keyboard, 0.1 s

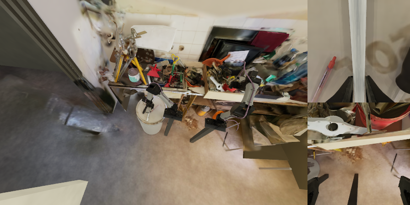R 780 843 659, 12 89 45, 97 0 -26, 90. L -51 1322 677, -2 100 1, -98 -3 21, 14. Camera 1149, 0 86 51, 100 0 0

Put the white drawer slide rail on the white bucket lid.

L> f2 x14
